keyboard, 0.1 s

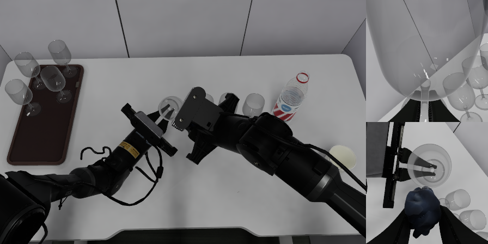R 22 568 299, -41 74 52, 55 -25 80, 27. L -41 668 386, 58 9 81, 72 42 -56, 7. Camera 866, 0 88 47, 100 0 0

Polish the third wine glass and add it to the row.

R> a1 f9 w4 x27 L> f1 x7
